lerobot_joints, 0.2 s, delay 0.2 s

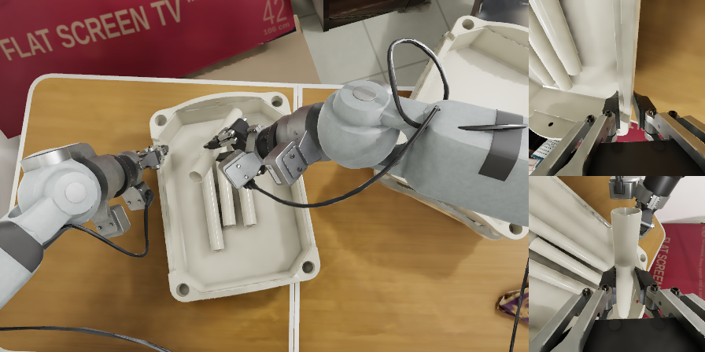R joints 12 71 -68 85 10 -7 -35, 457 211 170, 11 67 -73, 63 53 57, 24. L joints 24 -20 38 -97 63 -23 27, 486 328 59, 47 -19 -86, -20 93 -31, 17. Camera 284 118 841, 20 0 -98, 4 -100 0
{"right_j1.pos": 12.4, "right_j2.pos": 71.3, "right_j3.pos": -67.8, "right_j4.pos": 85.4, "right_j5.pos": 10.2, "right_j6.pos": -6.5, "right_j7.pos": -34.9, "right_grip.pos": 23, "left_j1.pos": 24.5, "left_j2.pos": -19.9, "left_j3.pos": 38.0, "left_j4.pos": -97.3, "left_j5.pos": 63.3, "left_j6.pos": -23.3, "left_j7.pos": 27.5, "left_grip.pos": 16}

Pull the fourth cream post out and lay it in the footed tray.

{"right_j1.pos": 21.0, "right_j2.pos": 74.7, "right_j3.pos": -81.3, "right_j4.pos": 90.8, "right_j5.pos": -11.2, "right_j6.pos": -1.1, "right_j7.pos": -40.3, "right_grip.pos": 0, "left_j1.pos": 24.5, "left_j2.pos": -19.9, "left_j3.pos": 38.0, "left_j4.pos": -97.3, "left_j5.pos": 63.2, "left_j6.pos": -23.3, "left_j7.pos": 27.5, "left_grip.pos": 0}
